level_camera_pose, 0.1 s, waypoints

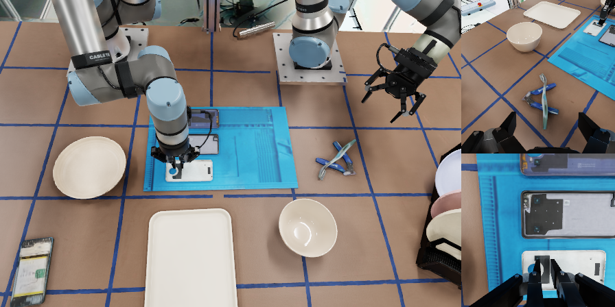R -101 786 388, 0 100 1, 100 0 5, 17. L 448 648 495, -44 77 -46, -68 5 73, 88. Camera 814, 6 88 48, 100 -7 0
R475696347500600501600500505017 L612662374456577454432505573088

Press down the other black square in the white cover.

R475697338500600500600500505017 L612662374455577454432504573089
